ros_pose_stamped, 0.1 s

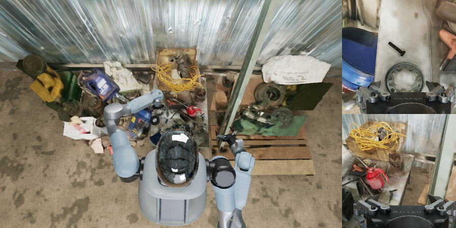R 294 -339 252, 79 20 -59, 26 -97 2, 104. L 503 134 17, -1 0 -100, 9 -100 0, 96. Camera -26 18 1388, 35 1 -94, 3 -100 0
right_pose: {position: {x: 0.2944, y: -0.3389, z: 0.2521}, orientation: {x: -0.882, y: -0.122, z: -0.452, w: 0.049}}
right_gripper: {position: 0.1036}
left_pose: {position: {x: 0.5031, y: 0.1338, z: 0.0171}, orientation: {x: -0.999, y: -0.044, z: 0.005, w: 0.002}}
left_gripper: {position: 0.0955}

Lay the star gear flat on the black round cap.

left_pose: {position: {x: 0.5001, y: 0.1276, z: 0.0601}, orientation: {x: -0.999, y: -0.042, z: 0.001, w: -0.002}}
left_gripper: {position: 0.0624}
